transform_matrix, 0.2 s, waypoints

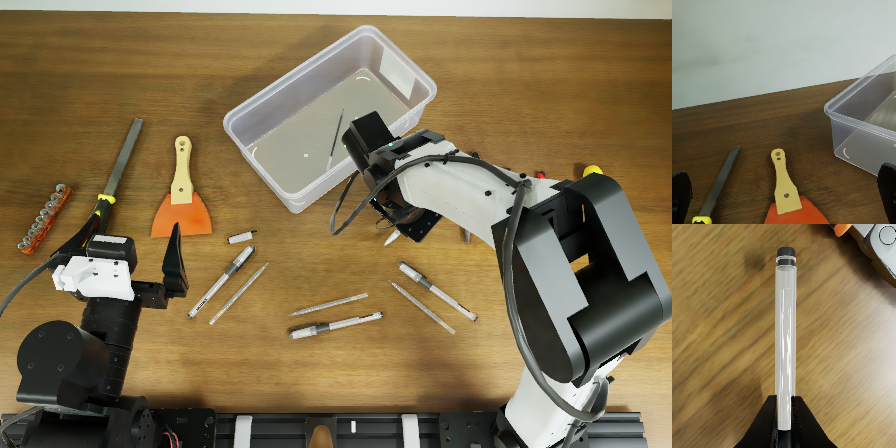R 327 -133 31, 17 -28 -94, -70 -71 8, 9. L 241 237 192, 99 -5 -9, -6 -99 -11, 93. Camera 39 -1 747, 36 -1 -93, 1 -100 1
right matrix: 0.691 -0.702 0.174 0.327 -0.649 -0.708 -0.278 -0.133 0.318 0.080 -0.945 0.031; gripper: 0.009
left matrix: 0.085 -0.065 0.994 0.241 -0.117 -0.992 -0.054 0.237 0.989 -0.111 -0.092 0.192; gripper: 0.093

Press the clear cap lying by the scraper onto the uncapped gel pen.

right matrix: 0.370 -0.915 0.158 0.336 -0.853 -0.402 -0.334 -0.119 0.369 -0.011 -0.929 0.037; gripper: 0.000
left matrix: 0.085 -0.065 0.994 0.241 -0.117 -0.992 -0.054 0.237 0.990 -0.112 -0.092 0.193
